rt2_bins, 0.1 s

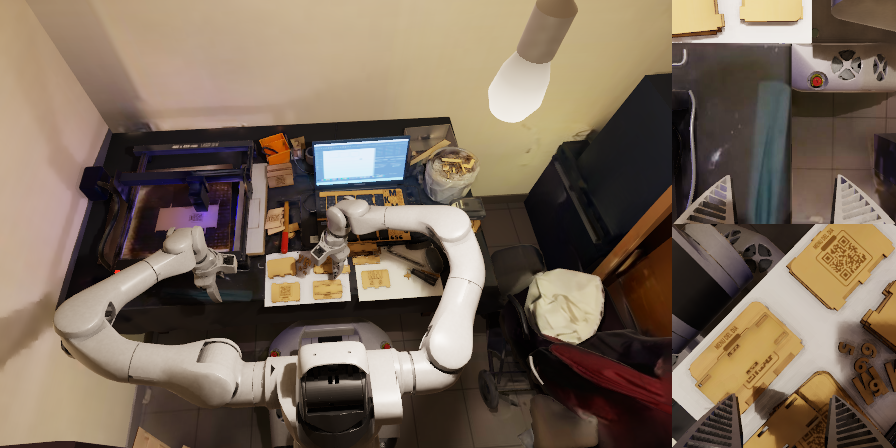R 456 -4 63, -6 15 -99, 74 67 5, 70. L 388 360 110, 0 -1 -100, -100 0 0, 76. Camera -165 7 1399, 52 -3 -86, -7 -100 0

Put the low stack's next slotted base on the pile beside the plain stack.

0 131 119 129 131 133 103 117 128 128 128 128 128 128 94
